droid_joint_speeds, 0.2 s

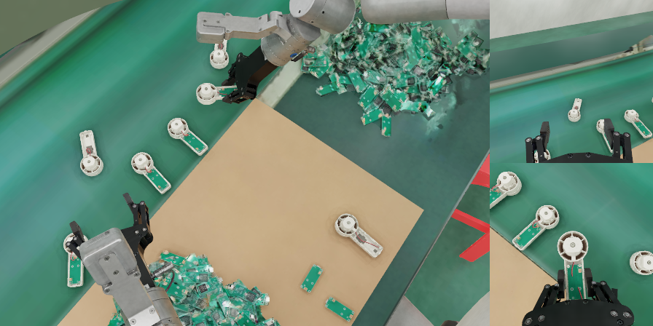R joints 75 29 -106 -60 72 25 20, 579 -92 75, 34 46 -82, 81 -59 0, 26. L joints 20 14 1 -120 -11 23 -4, 467 219 215, 96 -15 -24, -16 -99 -2, 71. Camera 219 182 804, 29 -25 -92, -65 -76 0

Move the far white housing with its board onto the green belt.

[-0.29, -0.31, 0.59, 0.26, 0.23, 0.43, -0.71, 0.81, 0.00, 0.00, 0.00, 0.00, 0.00, 0.00, 0.00, 0.00]
